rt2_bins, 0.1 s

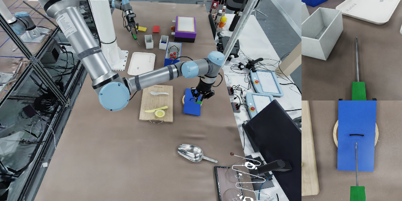R 683 -557 210, -2 -9 -100, 99 -11 -1, 26. L 148 380 41, 31 -59 -75, -89 -46 0, 48. Camera 419 -1121 994, -3 57 -82, 100 7 1

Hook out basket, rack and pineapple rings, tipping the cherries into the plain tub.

0 128 128 128 128 128 128 255 128 128 127 128 128 128 116
